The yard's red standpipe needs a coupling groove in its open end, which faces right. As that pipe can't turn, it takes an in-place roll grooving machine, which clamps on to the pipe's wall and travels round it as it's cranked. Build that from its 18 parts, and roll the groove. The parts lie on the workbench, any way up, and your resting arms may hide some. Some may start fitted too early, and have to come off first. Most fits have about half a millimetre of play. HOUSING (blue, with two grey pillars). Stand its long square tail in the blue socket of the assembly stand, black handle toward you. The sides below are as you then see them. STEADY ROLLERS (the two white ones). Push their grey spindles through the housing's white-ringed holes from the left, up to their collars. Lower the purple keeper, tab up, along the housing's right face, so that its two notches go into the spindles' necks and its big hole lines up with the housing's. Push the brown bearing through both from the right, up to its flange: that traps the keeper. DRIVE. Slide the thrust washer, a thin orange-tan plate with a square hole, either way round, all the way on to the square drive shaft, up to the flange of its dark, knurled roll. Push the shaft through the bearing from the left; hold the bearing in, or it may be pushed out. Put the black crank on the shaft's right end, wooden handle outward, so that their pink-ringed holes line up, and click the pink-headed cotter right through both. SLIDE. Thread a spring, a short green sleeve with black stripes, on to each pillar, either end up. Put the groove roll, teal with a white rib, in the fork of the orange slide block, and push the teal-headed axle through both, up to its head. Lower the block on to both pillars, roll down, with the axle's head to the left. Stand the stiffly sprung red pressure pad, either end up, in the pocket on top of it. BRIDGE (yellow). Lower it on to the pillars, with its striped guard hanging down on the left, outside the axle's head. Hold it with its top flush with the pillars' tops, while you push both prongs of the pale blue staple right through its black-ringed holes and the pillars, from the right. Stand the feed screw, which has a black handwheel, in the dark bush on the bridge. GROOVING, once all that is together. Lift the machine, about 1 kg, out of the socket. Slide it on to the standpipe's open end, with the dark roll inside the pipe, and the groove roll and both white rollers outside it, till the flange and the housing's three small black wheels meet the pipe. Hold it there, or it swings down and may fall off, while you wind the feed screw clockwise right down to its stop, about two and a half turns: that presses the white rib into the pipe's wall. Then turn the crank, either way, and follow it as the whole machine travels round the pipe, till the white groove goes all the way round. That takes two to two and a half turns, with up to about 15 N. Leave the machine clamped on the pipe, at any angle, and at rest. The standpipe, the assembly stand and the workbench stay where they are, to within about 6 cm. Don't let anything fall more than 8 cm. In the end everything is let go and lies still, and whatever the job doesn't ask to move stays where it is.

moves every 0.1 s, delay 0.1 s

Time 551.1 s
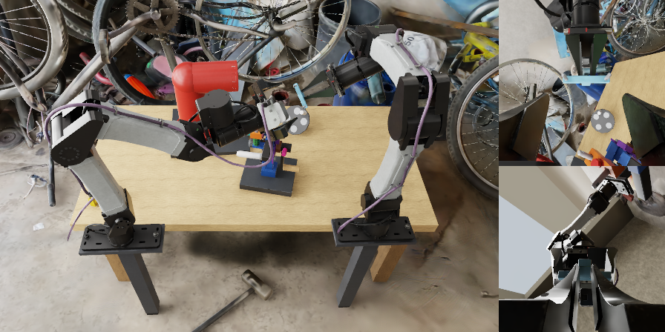C548 R534664454413549493543568440013 L527658442587486547543568440086

hold
R500502501
R500502501
R500502501
R500502501
R500502501
R500502501
R500502501
R500502501
R500502501 L503500503
R500502501 L506499505501499500500
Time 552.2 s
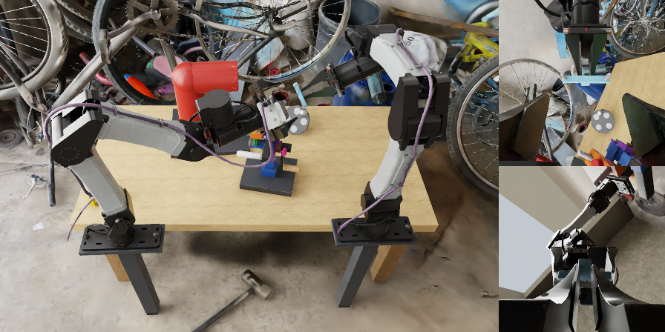C548 R534663454413548493543568441013 L527658442587486547543568441086

R500502501 L509500508
R500502501 L510501509
R500502501 L509500510
R501502501 L509498510
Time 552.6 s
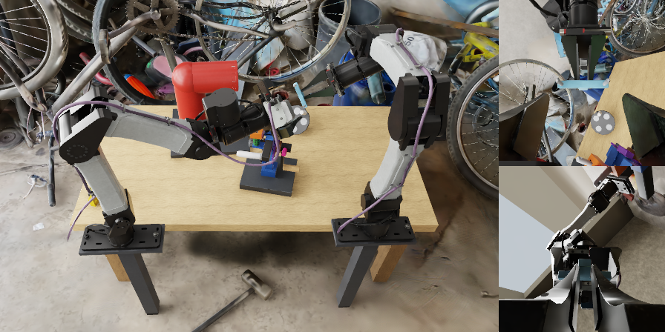C548 R534664454413548493543568441013 L531660445587487547542569441086

R501502501 L508497510
L508497510
L509498510
L509499509
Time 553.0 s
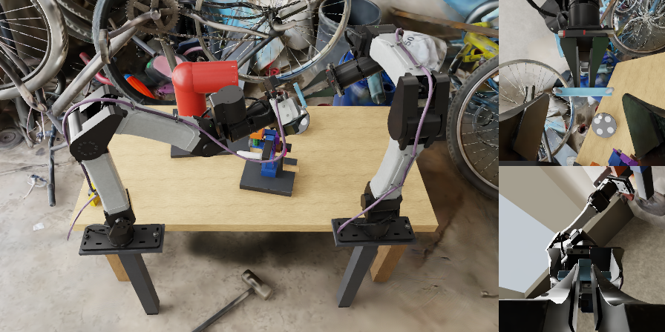C548 R534664454413548493543568440013 L534660448587487548543569441086

L508499509
L506499508
L503497505
L501497502
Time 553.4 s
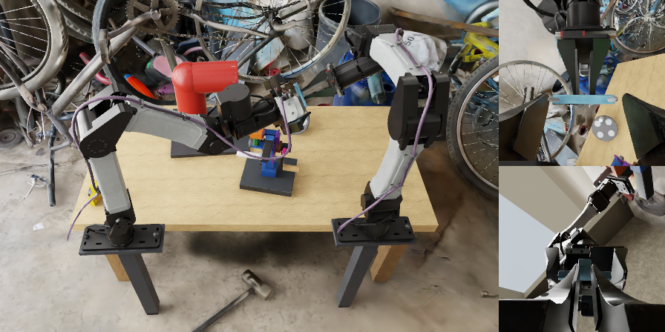C548 R534664454413549493543568441013 L536661450587487548542569441086

L500497501
L500497501
L500497501
L500498501
L500498501
hold
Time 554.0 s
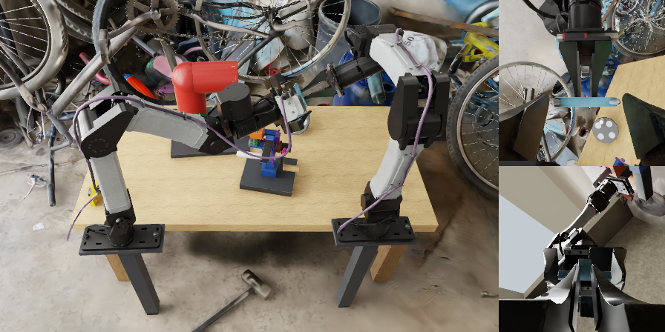C548 R534664454413549493543568441013 L536660450587486547543569442086

hold
L500500500500500500460
L500500500500500501460
L500500500500500501460
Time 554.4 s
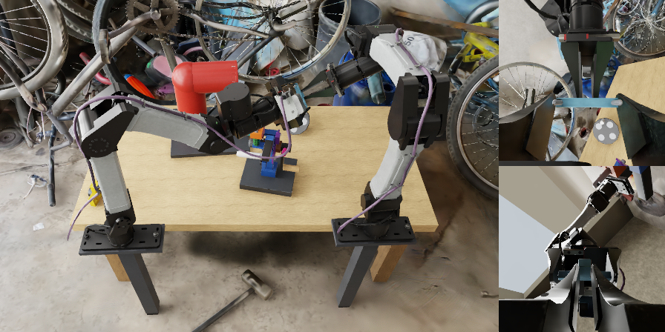C548 R534664454413549493543568441013 L537660450587486546543569441065

L499499501500499500460
L499499501500499500460
L499499501500499500460
hold
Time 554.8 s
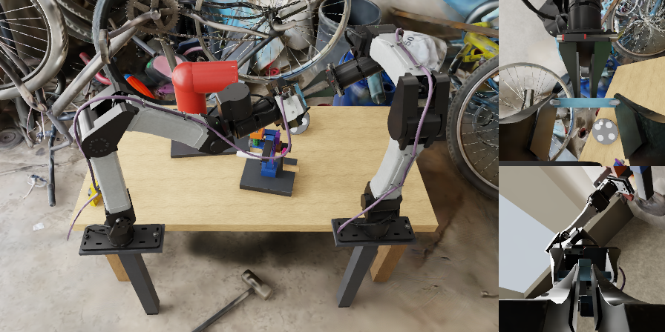C548 R534664454413549493543568441013 L537660450587486546543569441065

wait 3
R500500500499500500524
R500500500499500500524
R500500500499500500520
L499503500
L499504500
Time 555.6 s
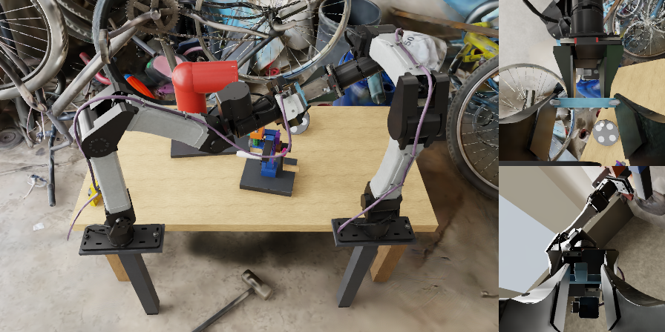C548 R534664454413549492543567440036 L537659450587485547543569441065

L499504500
L499503500
L499503500
L499503500
L499504499
L499503500
L499503500
L499503499
L499503499
L499504500
L499503500
L499503500
L500502500
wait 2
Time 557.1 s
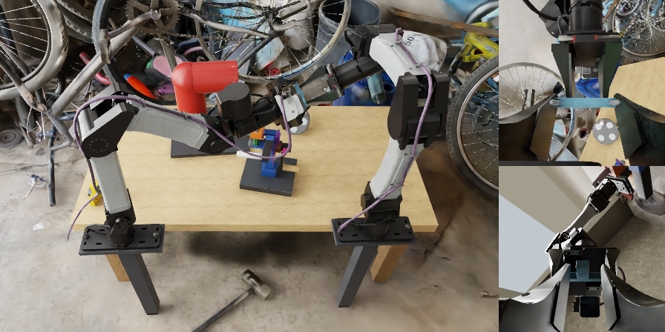C548 R534664454413549492543568440036 L536660450587485547543569441065

hold
R504499498 L498504495497501500490
R509498497498499500500 L497507491495501499490
R512497500 L494511486493502498490
R514497505500500500500 L493509483491502497490
R516499510504502502500 L492505481490503495490
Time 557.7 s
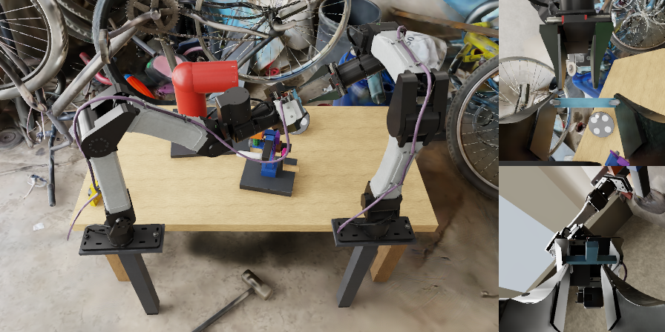C548 R537663455413549492544567440036 L534667449587491548541567438065

R517500514508503503500 L493501478489503493490
R521501525516506503500 L491508477485503494490
R523502534523508503500 L490514475481503494490
R505495546536503500500 L484528465469502495490
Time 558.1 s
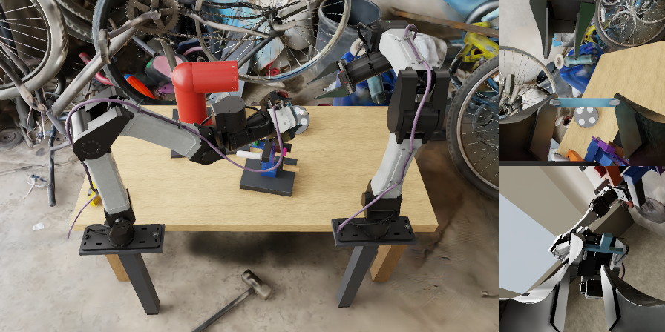C548 R544664461412548502539573444036 L531672444588495547541559430065

R485489553546498497500 L479541456458501497490
R464478548549495497500 L480532452449497496490
R453470544549494499500 L484518455444493495490
R454467536546497502500 L481500471443486492490
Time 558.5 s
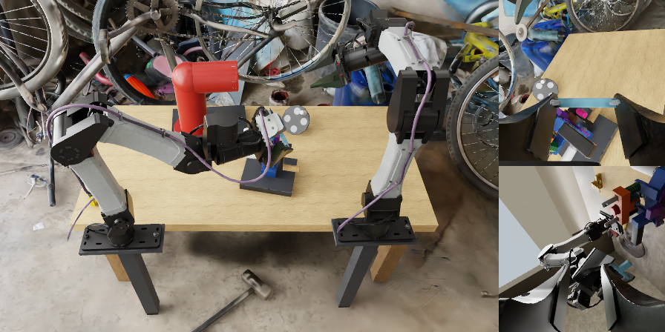C548 R536662473412546514542588477036 L525682430588513546542525413066

R457463530546500505500 L477487484443481490490
R466461526547504507500 L468478503446475487490
R473461523548507508500 L459477514448472487490
R481457523549511509500 L447483529451468488490
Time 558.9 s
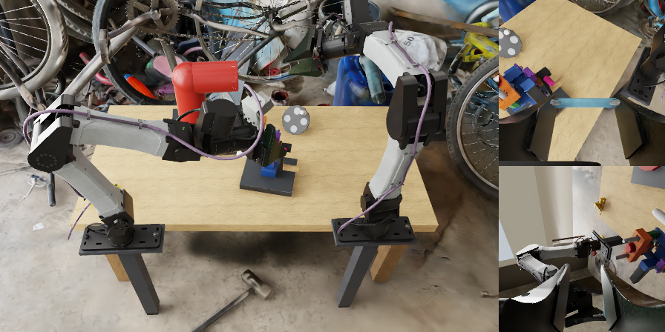C548 R524656478410533528538591517036 L515676431578532554562472427066

R486451523551513511500 L440487535453467488490
R492446518550515513500 L434492532455467487490
R495441513549515515500 L432495527456467486490
R488460501538511513500 L434495514456471481490
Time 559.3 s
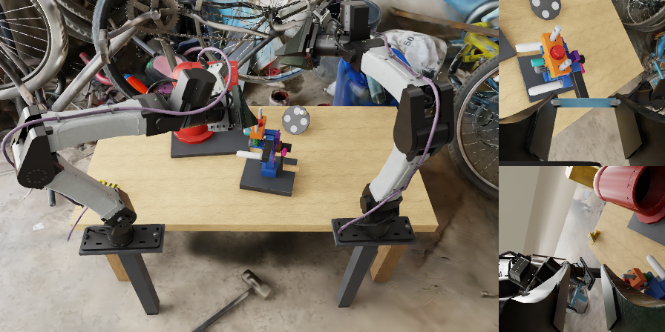C548 R520650482411513544535581546036 L491674447557548567578443475066

R480479490527506511500 L438494505456473477490
R477498484514502507500 L450499490457481471490
R480507485506500504500 L462502480458488466490
R486503489505501504500 L494497487455494465490
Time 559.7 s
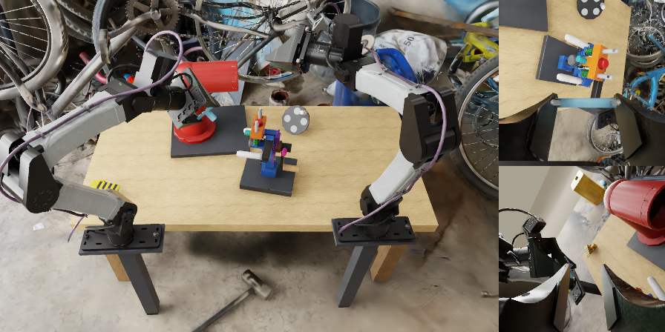C548 R513654476409509541532578553036 L472674452551557565564425516066

R489501491505501504500 L520496498451498466490
R490501492505501504500 L542488516451498470490
R490500492504501503500 L548482532452496473490
R489501491504500503500 L541480535461494479490
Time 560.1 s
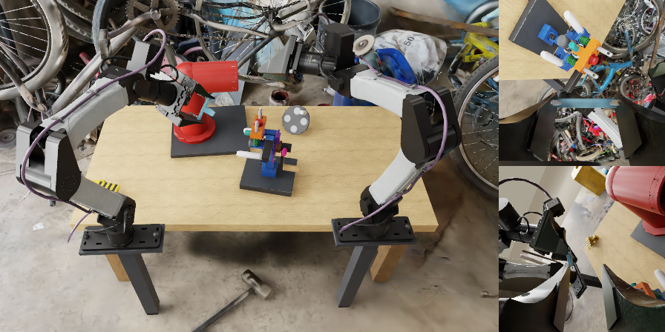C548 R509660472408512537531580552036 L480676461563568537539430560066

R489503491504500503500 L533478531469494482490
R489506492503501503500 L524484520478496487490
R489506493503501503500 L517489514484498491490
R486502497504502504500 L510492505489499494490
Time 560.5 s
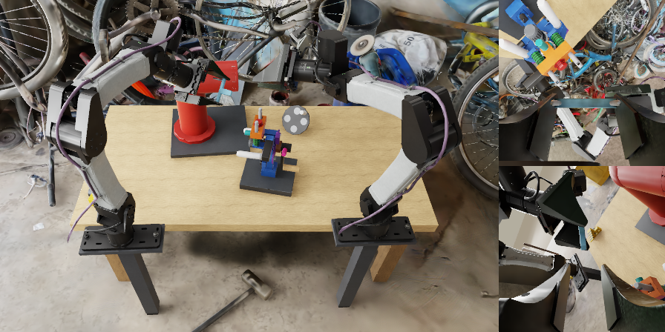C548 R506664468407515533531581551036 L486673470568567530530438573065

R484500501505503504500 L507492500492500495490
R483500503505503504500 L505492497494500496490
R484500504504504504500 L505492496495501496490
R489496505505504505500 L505493497495501496490
